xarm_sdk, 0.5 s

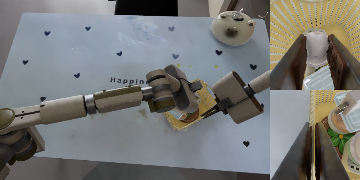R 427 -260 86, -26 59 -76, 86 51 11, 2. L 496 -218 95, 18 -49 -86, -94 -34 0, 21. Camera 196 -57 849, 39 7 -92, 5 -100 -5
right.set_servo_cartesian([426.7, -260.1, 85.7, 172.0, -39.7, 125.8])
right.set_gripper_position(24)
left.set_servo_cartesian([496.4, -217.6, 95.4, -179.8, -31.1, -70.4])
left.set_gripper_position(211)

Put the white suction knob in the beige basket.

right.set_servo_cartesian([426.6, -260.2, 85.6, 172.0, -39.7, 125.8])
right.set_gripper_position(0)
left.set_servo_cartesian([496.2, -217.6, 92.6, -179.4, -31.0, -70.6])
left.set_gripper_position(343)
